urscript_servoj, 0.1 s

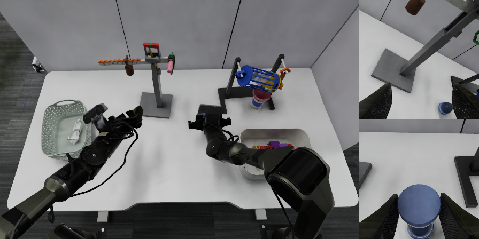R joints 40 113 -53 59 -36 -35, 421 -86 96, 86 9 -51, 9 -100 -2, 41. L joints -28 72 -37 -70 -10 27, 346 157 228, 84 -28 -47, 5 -82 57, 63. Camera -1 11 857, 46 0 -89, -1 -100 0
servoj([0.7014, 1.9777, -0.9174, 1.0303, -0.6223, -0.6057]) # right
rq_move(150) # right
servoj([-0.4929, 1.2583, -0.6465, -1.2136, -0.1731, 0.4717]) # left
rq_move(95) # left

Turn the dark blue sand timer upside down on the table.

servoj([0.7025, 2.0047, -0.8998, 0.9837, -0.6501, -0.5604]) # right
rq_move(255) # right
servoj([-0.4062, 1.1828, -0.5999, -1.2436, -0.0447, 0.7470]) # left
rq_move(92) # left
